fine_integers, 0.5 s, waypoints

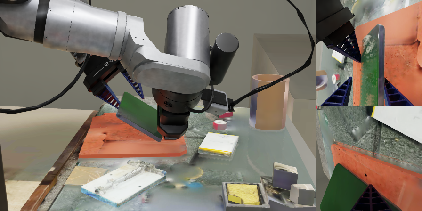R 394 5 29, -9 72 -69, 8 -68 -73, 0. L 321 30 78, 61 -44 -66, -76 -9 -65, 47. Camera 434 -785 321, -7 95 -29, 100 7 0
39440,493,2868,-23257,-1351,600,0,32107,3048,7822,-18423,19966,-12031,4723

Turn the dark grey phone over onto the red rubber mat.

39348,311,2784,-23352,-1361,613,0,30309,3356,4739,-18479,20002,-12002,4956
